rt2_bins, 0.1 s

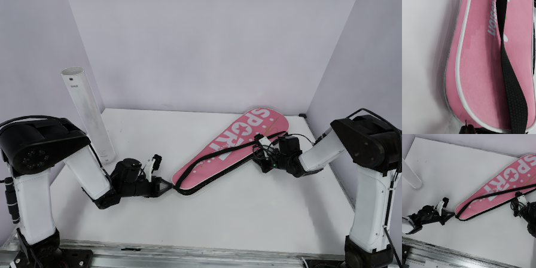R 431 -227 14, 66 45 -60, -59 81 -3, 16. L 266 124 22, 44 -73 -52, -42 -68 61, 0. Camera -174 7 670, 75 1 -66, 3 -100 2

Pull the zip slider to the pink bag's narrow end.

0 122 136 128 128 128 128 212 128 128 128 128 128 128 255
